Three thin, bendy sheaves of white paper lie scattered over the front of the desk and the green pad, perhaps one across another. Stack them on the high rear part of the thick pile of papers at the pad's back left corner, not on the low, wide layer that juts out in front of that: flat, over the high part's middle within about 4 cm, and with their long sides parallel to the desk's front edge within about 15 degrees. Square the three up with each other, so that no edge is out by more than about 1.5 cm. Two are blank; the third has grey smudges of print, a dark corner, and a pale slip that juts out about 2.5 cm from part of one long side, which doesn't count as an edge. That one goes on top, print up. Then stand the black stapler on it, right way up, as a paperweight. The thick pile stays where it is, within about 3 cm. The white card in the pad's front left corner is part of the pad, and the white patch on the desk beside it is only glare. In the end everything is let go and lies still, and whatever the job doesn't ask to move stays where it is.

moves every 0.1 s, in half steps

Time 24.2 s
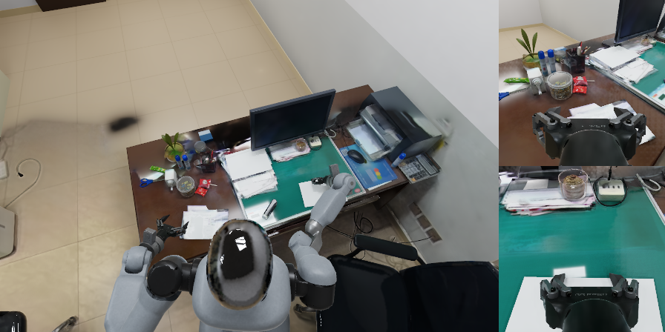C558 R602826438485584551597502526084e559776324 L416791366527561574595497468100e398732215

R518510452499494497500 L527542532482492505484e427520562
R514510457498496499500e528520458 L542538535482496505488
R516510455498494499500e534520456 L540540534482496505500
R516510451497492498500 L539544538482494505500e406512613
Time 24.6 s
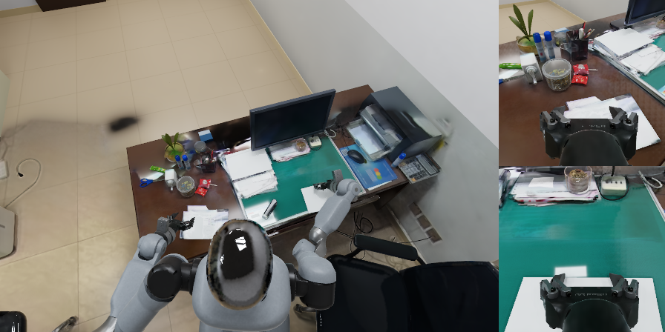C558 R604826431482584551595502530084e563779317 L422800373521572566597496474086e385740231

R516510455497494498500 L534542535484496506500e386476628
R509502475 L527550528483498508500
R504496491500500500500e522506478 L528554531481494507500
R501492498e523506479 L524548528484494506500e453506625
